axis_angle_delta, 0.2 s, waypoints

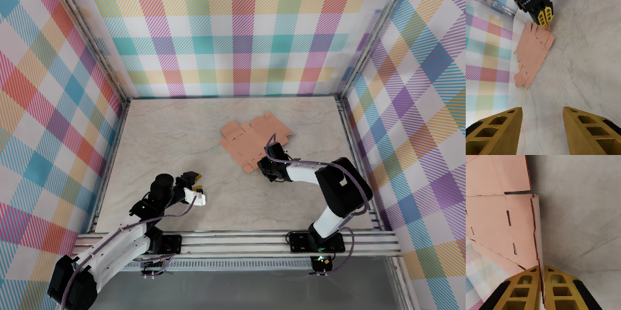R 320 -123 21, 46 31 -83, -66 -51 -56, 1. L 211 136 120, 61 -63 -47, -60 1 -80, 42. Camera -162 0 963, 50 0 -86, -1 -100 -1

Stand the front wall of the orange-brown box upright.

right position: -1.3 1.2 0.5; rotation: 0.13 0.03 0.99 15.0; gripper: 0.0
left position: 0.0 0.0 0.0; rotation: 0.51 -0.01 0.86 0.1; gripper: 4.2
